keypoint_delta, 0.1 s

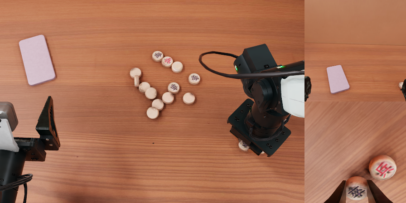R 195 684 243, 0 100 -1, 71 -1 -71, 23. L -221 514 250, 4 6 100, 100 -1 -4, 91. Camera 707, 0 90 44, 100 0 0

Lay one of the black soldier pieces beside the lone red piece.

R498505501513500477480500509 L500500500
